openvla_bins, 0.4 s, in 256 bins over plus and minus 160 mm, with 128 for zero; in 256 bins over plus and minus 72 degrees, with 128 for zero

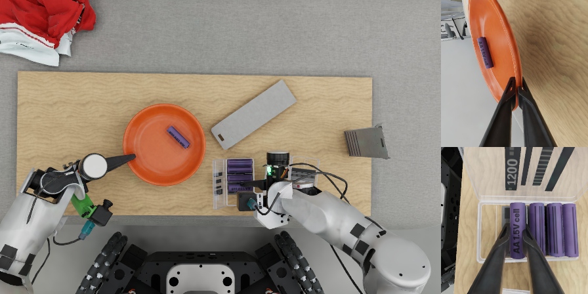R 41 81 809, -68 -6 73, -1 -100 -9, 13. L -169 26 751, 76 -27 59, -55 21 81, 4. Camera 830, 4 0 -100

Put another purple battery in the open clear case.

128 127 128 128 128 129 171 128 128 128 128 128 128 0
